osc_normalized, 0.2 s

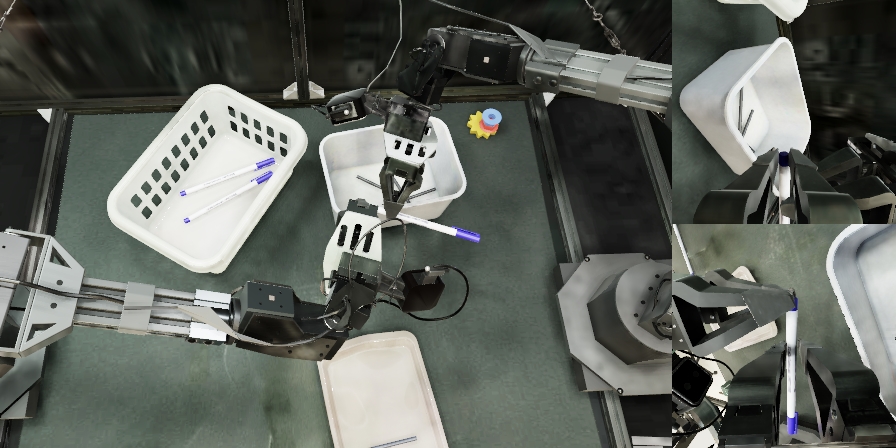R 142 -121 152, -51 25 -82, 77 -28 -57, 8. L 145 -81 150, 82 -29 -49, 45 -18 87, 7. Camera -154 -27 796, 40 -2 -92, -5 -100 1

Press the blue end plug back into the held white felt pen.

[0.000, 0.004, -0.001, 0.000, 0.000, 0.000, 1.00, 0.011, 0.029, 0.002, -0.003, -0.004, -0.004, 0.23]
